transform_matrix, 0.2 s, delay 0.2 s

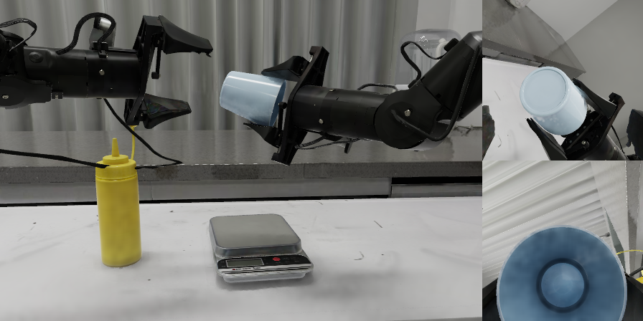R 271 -33 261, 75 65 8, -19 33 -93, 71. L 247 66 293, 48 -88 -3, -56 -33 76, 98. Camera -285 19 291, 98 -4 -21, -4 -100 0
right matrix: 0.631 -0.189 0.752 0.271 -0.681 0.328 0.654 -0.033 -0.371 -0.925 0.078 0.261; gripper: 0.071
left matrix: 0.678 -0.557 0.479 0.247 0.345 -0.334 -0.877 0.066 0.649 0.760 -0.034 0.293; gripper: 0.098

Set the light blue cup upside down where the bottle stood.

right matrix: 0.647 -0.199 0.736 0.262 -0.616 0.433 0.658 -0.031 -0.450 -0.879 0.157 0.275; gripper: 0.066
left matrix: 0.737 -0.513 0.441 0.245 0.356 -0.261 -0.897 0.062 0.575 0.818 -0.010 0.297; gripper: 0.099
